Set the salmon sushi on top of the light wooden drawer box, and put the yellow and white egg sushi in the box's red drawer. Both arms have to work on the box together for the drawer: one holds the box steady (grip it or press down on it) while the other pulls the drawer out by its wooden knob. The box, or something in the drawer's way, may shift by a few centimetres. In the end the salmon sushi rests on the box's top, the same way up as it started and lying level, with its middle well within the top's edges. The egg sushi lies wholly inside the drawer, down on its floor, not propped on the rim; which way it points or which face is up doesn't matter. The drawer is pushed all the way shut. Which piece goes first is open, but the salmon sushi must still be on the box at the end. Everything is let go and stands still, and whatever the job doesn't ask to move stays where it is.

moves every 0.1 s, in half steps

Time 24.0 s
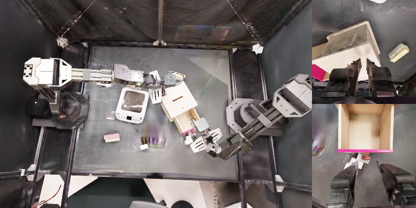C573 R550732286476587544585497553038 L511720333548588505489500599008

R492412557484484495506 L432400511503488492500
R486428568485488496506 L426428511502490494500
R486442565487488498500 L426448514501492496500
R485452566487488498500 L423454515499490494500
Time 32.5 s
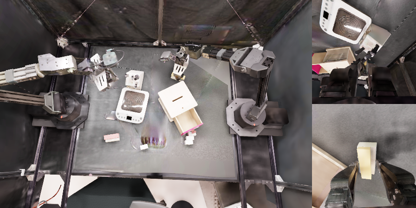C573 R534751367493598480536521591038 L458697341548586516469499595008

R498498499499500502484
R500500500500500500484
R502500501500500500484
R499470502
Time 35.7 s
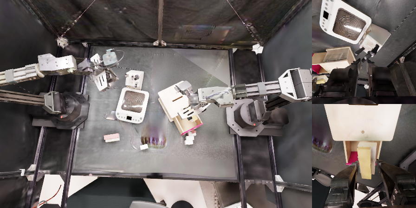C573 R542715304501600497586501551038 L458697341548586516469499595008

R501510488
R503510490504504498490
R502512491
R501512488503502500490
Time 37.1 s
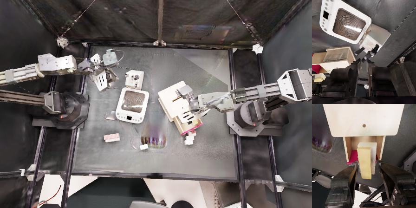C573 R543718300501600499587500548038 L458697341548586516469499595008

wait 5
R497506498500504500490
R492512497500508500490
R495518496
R500522497
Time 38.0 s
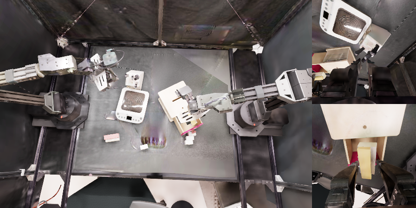C573 R542720300501600499589499545038 L458697341548586516469499595008

R501534498
R500544497
R501556498
R503566500
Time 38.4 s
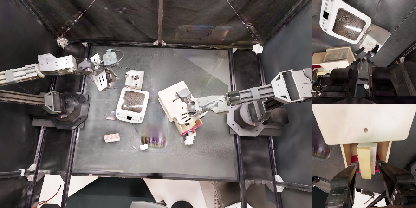C573 R542728300501600499589499545038 L458697341548586516469499595008

R501544498
R498540499
R496538499
R498542499
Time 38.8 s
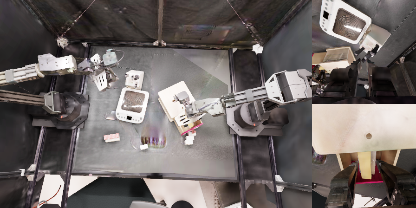C573 R541736300501600499589499545038 L458697341548586516469499595008

R501528498
R500524500
R500522497
R501520498
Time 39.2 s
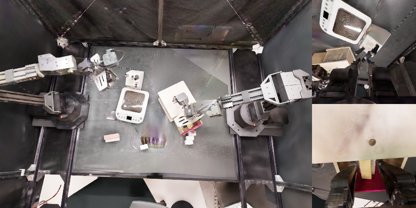C573 R541740300501600499589499545038 L458697341548586516469499595008

R501518498
R501518498
R501518498
R501518498
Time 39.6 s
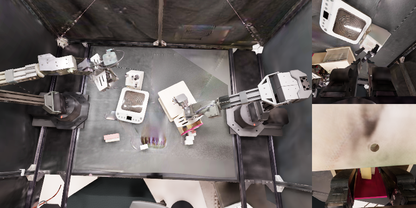C573 R541744300501600499589499545038 L458697341548586516469499595008

R500510500
R501506498
hold
hold
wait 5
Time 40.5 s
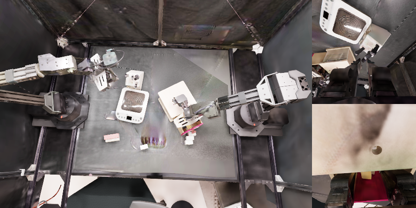C573 R541745299501600499589499545038 L458697341548586516469499595008

R500498500500500500514
R502498501500500500507
hold
hold
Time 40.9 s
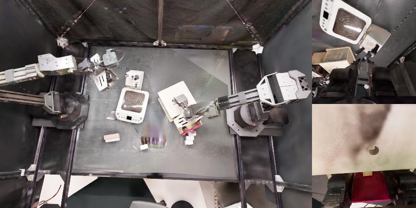C573 R541745299502600499589499545045 L458697341548586516469499595008

hold
hold
R499472502
R499444502
R496414499506500505495
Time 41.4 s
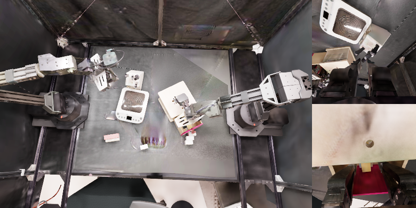C573 R542740300502600500589498545044 L458697341548586516469499595008

R494400498514500508495
R500400487525498514486
R504406478533496520488
R514430458536496522483
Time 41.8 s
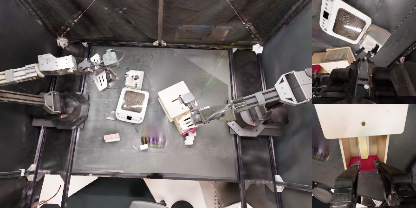C573 R544725297495599515590498544027 L458697341548586516469499595008

R524456443537496521488
R517476455526496515493
R522494454526494512490
R526504452530498513491
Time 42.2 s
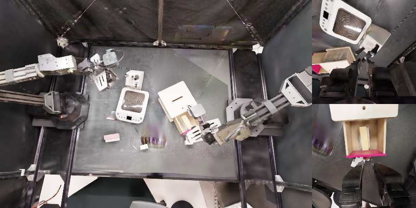C573 R547721287484594531590500544011 L458697341548586516469499595008

R525508454527496511495
R522534461522496507500
R517554471518500506500
R517556475515498504500
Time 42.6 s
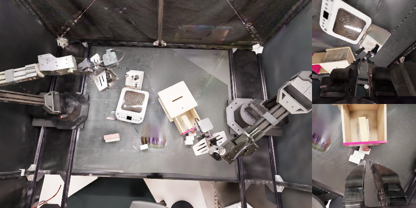C573 R552726280479589542589500545007 L458697341548586516469499595008

R508564486510496503500
R502574504507500500500
R498568509
R489546527
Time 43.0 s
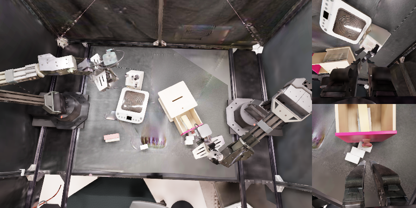C573 R552737278478587543589500546007 L458697341548586516469499595008

R483528542
R471516561
R468508571
R465504576
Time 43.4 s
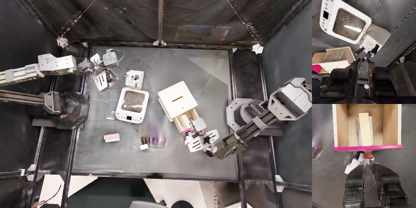C573 R548740287478587544589499546007 L458697341548586516469499595008

R465500576
R475498556
R478498551
R479496547
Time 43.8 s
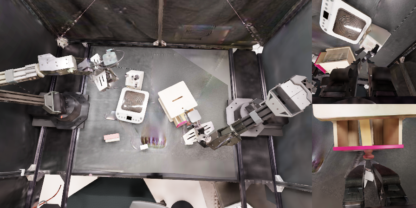C573 R543740295478587544589499546007 L458697341548586516469499595008

R477496553
R484496541
R487498533
R487496530
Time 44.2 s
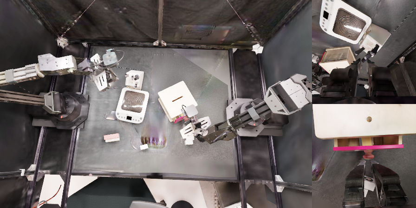C573 R540740300478587544589499546007 L458697341548586516469499595008

R489496532
R488496529
R489496527
R489496527
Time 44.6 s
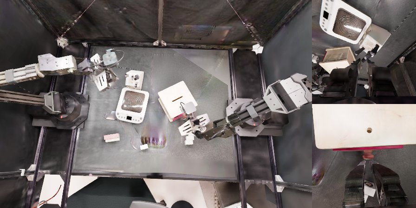C573 R539740304478587544589499546007 L458697341548586516469499595008

R489496527
R490496523
R492496517
R493496512
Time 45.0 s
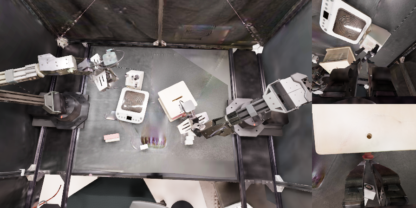C573 R538740305478587544589499546007 L458697341548586516469499595008

R495496514
R495496514
R495496514
R496496512
R497496508
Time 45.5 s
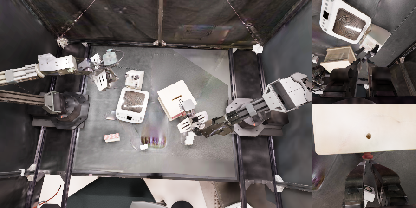C573 R538740307478587544589499546007 L458697341548586516469499595007

R498498503
hold
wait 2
R507478485500498500500
R512456471500494500500
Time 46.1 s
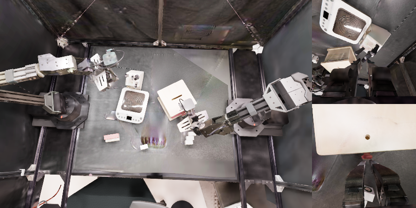C573 R538738307479587545589498545007 L458697341548586516469499595007

R493430462500480503509
R470414454499468504509
R441412458500460507511
R426414461500458507507
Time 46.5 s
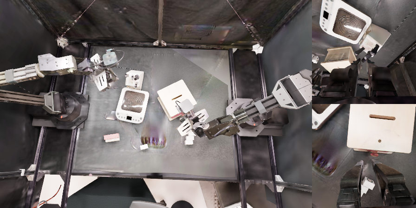C573 R532724302469585541578498562019 L458697341548586516469499595007

R423432466500462507510
R423448472498468506507
R431466475498472506500
R427480474499472504506
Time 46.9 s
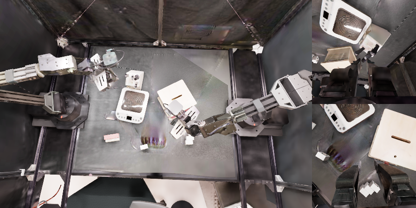C573 R519715299458584535564500577028 L458697341548586516469499595007

R422488473499472504506
R421490472499472504500
R419494468496472505506
R417498467496472505506
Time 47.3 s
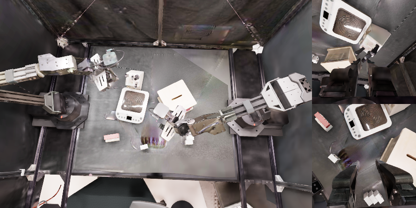C573 R505713296451583528549500587036 L458697341548586516469499595007

R416500469498472506500
R416504469498472506507
R414506467498470506506
R417508467496472505500
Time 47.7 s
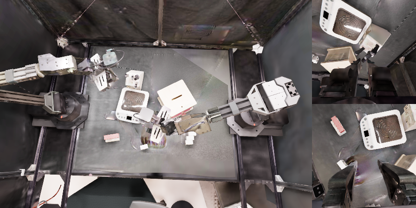C573 R490714293446582519533499594043 L458697341548586516469499595007

R419514468496472505507
R420520467495472506507
R424520467497472508500
R429526468497472508506
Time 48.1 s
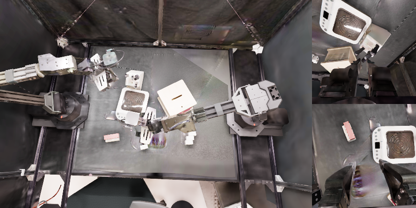C573 R477719290442581510516499599051 L458697341548586516469499595007

R430534470495472506506
R431534468494472508500
R434538468494474508506
R439540471494476508506
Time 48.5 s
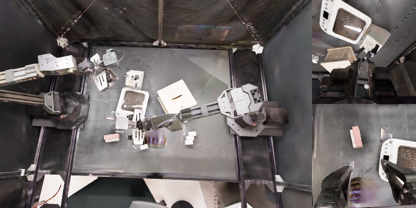C573 R466728288440580500498498600059 L458697341548586516469499595007

R448536473495480506500
R457524470495484506500
R465516476494490505500
R469510474494492505500
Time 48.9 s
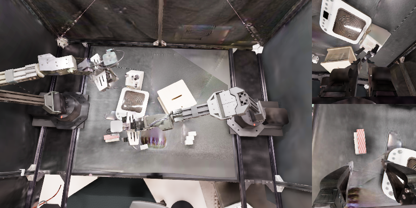C573 R459735286439579494488498599061 L458697341548586516469499595007

R473504479495496506500
R479500479495496506500
R481496478495498506500
R482494481495498506500
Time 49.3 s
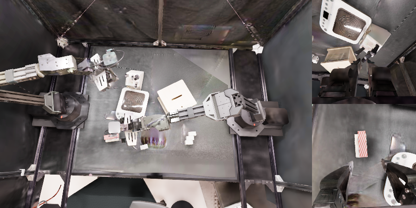C573 R456738285439579493486498599061 L458697341548586516469499595007

R482496481495498504500
R482496481495496504500
R486492482496498505500
R490488480495498506500
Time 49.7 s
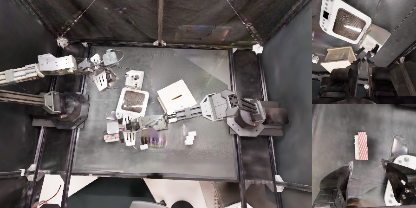C573 R455740285439579492485498599061 L458697341548586516469499595007

R493484482495500506500
R495484481495500504500
R496486482
R496486482
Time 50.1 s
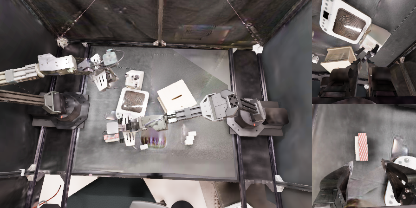C573 R454740285439579492485499599061 L458697341548586516469499595007

R496486482
R498488486
R500492487
R499490492
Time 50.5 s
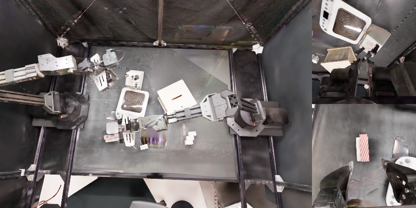C573 R454739284438578491485500599061 L458697341548586516469499595007

R500492490
R498492496
R498494499
R498494499
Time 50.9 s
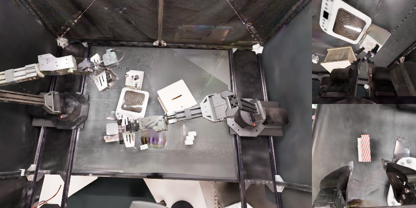C573 R454739283438578491485500599061 L458697341548586516469499595007

R499496502
R500494500
R500496503
R500496500
R500496503
hold
R500496503
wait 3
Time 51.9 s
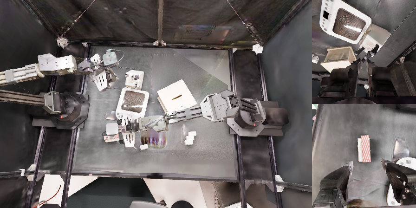C573 R454738283438578491485500599061 L458697341548586516469499595007

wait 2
R489516492
R478530483500498500500
R469544484
R473560482
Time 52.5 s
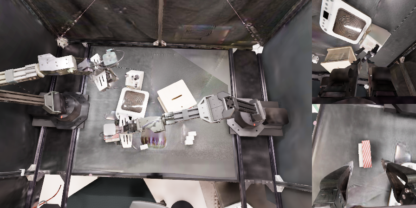C573 R449739282436576490485500599061 L458697341548586516469499595007

R478558486
R487544488
R490540490
R491540488
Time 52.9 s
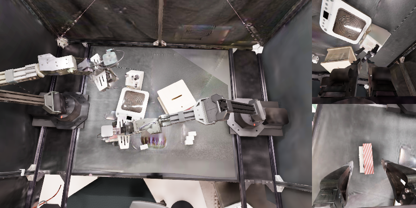C573 R446743281436576490485500599061 L458697341548586516469499595007

R490540490
R492540491
R492538491
R492538491
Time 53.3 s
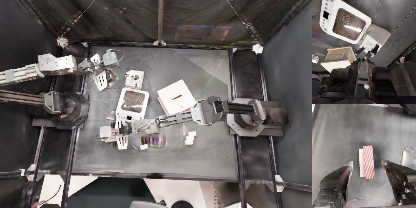C573 R444746281436576490485500599061 L458697341548586516469499595007

R494536491
R499530492
R503528492
R503526492
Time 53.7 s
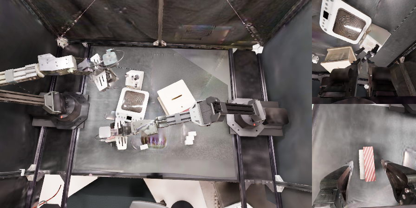C573 R443747281436577490485500599061 L458697341548586516469499595007

R503526492
R502522494
R502520494
R501512496
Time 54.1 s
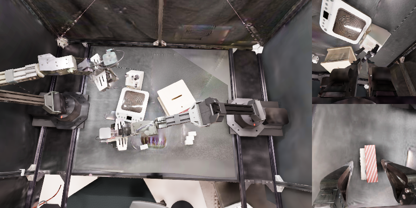C573 R444749280437577490484500599061 L458697341548586516469499595007

R500504500
hold
hold
hold
R500500500500498500460
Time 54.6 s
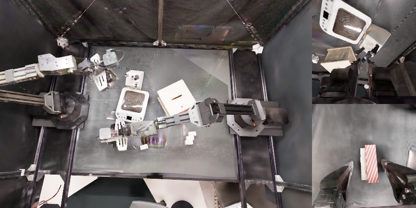C573 R444750280438578490484500599055 L458697341548586516469499595007

R502502501500498500460
R500500500500500500473
R500498503500502500487
R500498503500502500486
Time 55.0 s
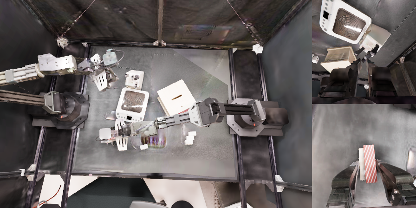C573 R444750280438578490484500599036 L458697341548586516469499595007

R500500500500500500486
R509474502
R520454503
R540426513
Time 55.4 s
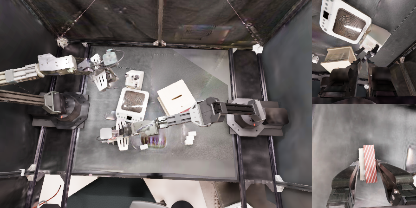C573 R446748280439579490484500599036 L458697341548586516469499595007

R553400520
R560412533
R565434540
R567456554
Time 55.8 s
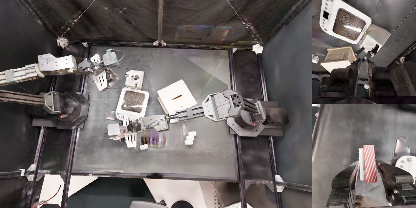C573 R456738282439578489482500598036 L458697341548586516469499595007

R543466543
R544470541
R556472542
R565466550
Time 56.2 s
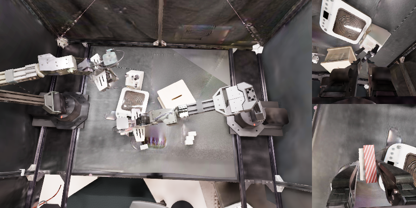C573 R466734289439578489482500598036 L458697341548586516469499595007

R544474541
R545474540
R557478544
R570474550
